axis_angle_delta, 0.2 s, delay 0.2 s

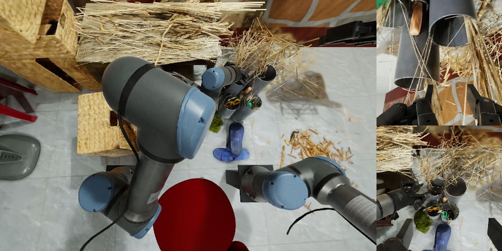R 375 -358 859, 51 2 -86, 2 -100 -2, 88. L 533 -264 481, 49 -61 -62, 79 62 0, 42. Camera 82 14 1183, 24 -1 -97, 0 -100 1

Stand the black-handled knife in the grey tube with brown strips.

left position: -1.7 0.9 1.6; rotation: -0.91 0.38 -0.15 0.1; gripper: 4.2
